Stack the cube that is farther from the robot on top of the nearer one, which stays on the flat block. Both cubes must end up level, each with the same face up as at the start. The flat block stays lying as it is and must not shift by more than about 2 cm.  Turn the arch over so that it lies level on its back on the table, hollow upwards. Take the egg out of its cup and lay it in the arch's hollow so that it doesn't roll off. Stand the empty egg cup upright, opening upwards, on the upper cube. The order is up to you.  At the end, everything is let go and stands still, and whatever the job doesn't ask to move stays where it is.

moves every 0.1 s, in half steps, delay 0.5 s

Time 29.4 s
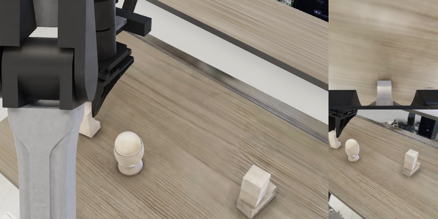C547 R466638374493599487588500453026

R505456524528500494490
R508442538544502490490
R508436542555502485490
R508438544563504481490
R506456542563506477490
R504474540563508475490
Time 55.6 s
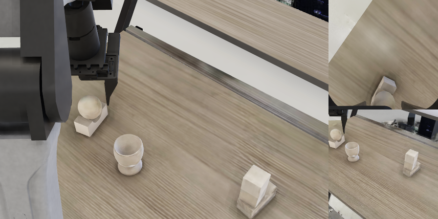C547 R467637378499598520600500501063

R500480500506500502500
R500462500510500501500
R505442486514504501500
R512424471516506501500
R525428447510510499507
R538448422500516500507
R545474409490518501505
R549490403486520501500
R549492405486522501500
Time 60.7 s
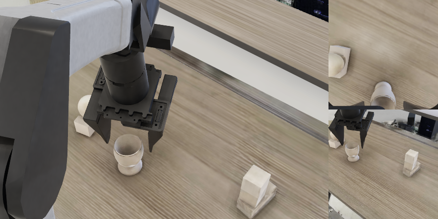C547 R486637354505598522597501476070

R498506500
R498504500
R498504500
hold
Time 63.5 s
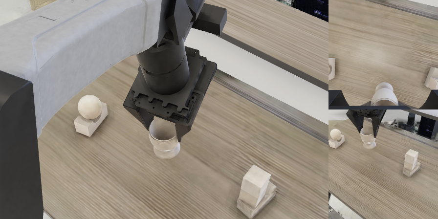C547 R502621348514594531590501456045

R568462464498530502490
R568466466498528502490
R559472473498526502490
R547492477496520504490
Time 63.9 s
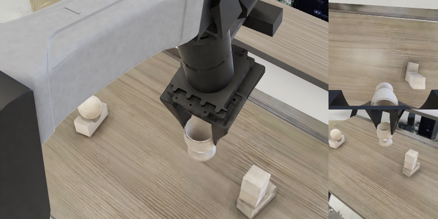C547 R514615343519594528581501441045

R537506482494516506490
R523510487494512508490
R511518489492508508490
R500518494492506508490
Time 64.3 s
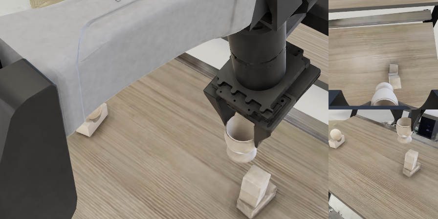C547 R527610339523594525570501429045

R496518494494504506490
R496518494494504506490
R498514494494504506490
R496518494494504506490
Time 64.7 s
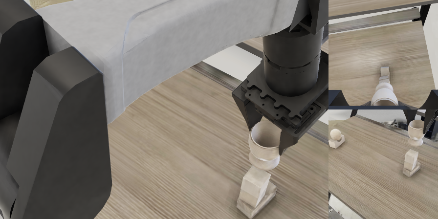C547 R534611337522595520565501424045

R496520494494504506490
R496518494494504506490
R496514494496504504490
R496512494496504504490
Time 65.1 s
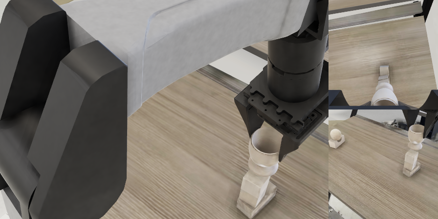C547 R534614336519597518565501424045

R494506492
R494506492
R494506492
R494506492
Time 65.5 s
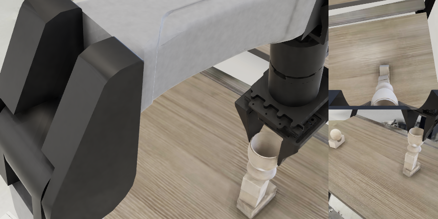C547 R534616336516597516565501424045

R496504494
R498502494
hold
hold
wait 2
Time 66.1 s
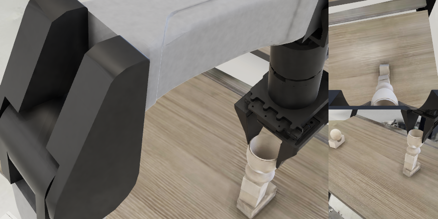C547 R534617336515598515564501423045

hold
hold
R500498500500500500526
R500498500500500500526
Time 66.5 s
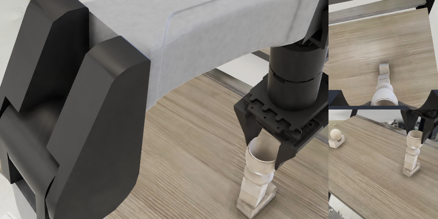C547 R533618336515598514563501423045

R500498502500500500520
R500498502
hold
hold
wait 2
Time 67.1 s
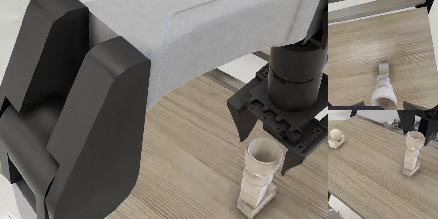C547 R533618335515598513563501422070

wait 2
R500484500504500494500
R498470500507500490500
R494448496513500485500
R487428491517500479500
R471410478523500475500
R456402466525498473500
R446412459523498475500
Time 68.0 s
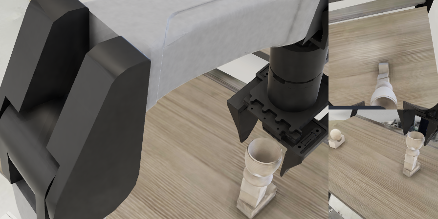C547 R533618335515598513563501422069

R444424457519498477500
R456456466511498487500
R469484478504498496500
R485504489
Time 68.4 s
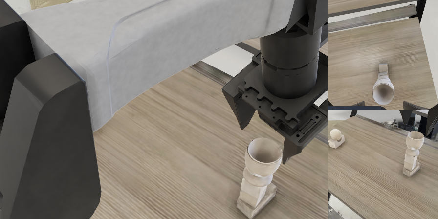C547 R531607333525594521563501422069

R490514495
R492510496
R494508496
R494508496
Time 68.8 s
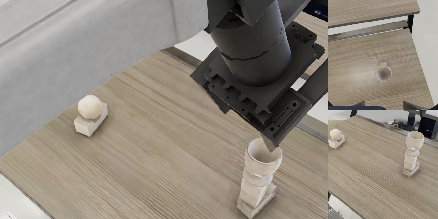C547 R524594328538587532563501422069

R494508496
R494506498
R496502498
hold
